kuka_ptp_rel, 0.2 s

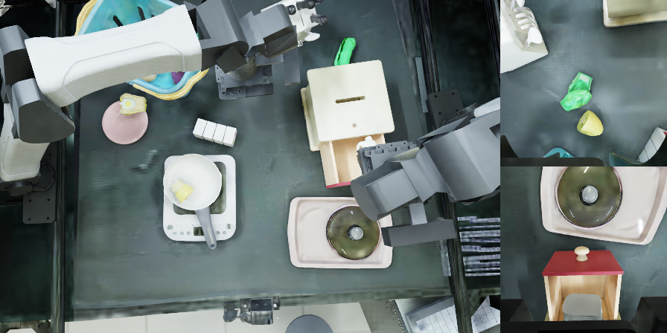R joints 17 86 74 -78 0 -72, -45 -220 153, -1 0 -100, -3 100 0, 36. L joints 18 133 123 -68 -10 18, 159 24 93, 23 -16 -96, -97 1 -24, 58. Camera -114 4 721, 13 -1 -99, -11 -99 -1

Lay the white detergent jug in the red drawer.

R: GRIP(0.0)
L: PTP_REL {A1 0.04, A2 0.03, A3 -0.08, A4 0.07, A5 0.10, A6 0.09}
L: GRIP(58.1)
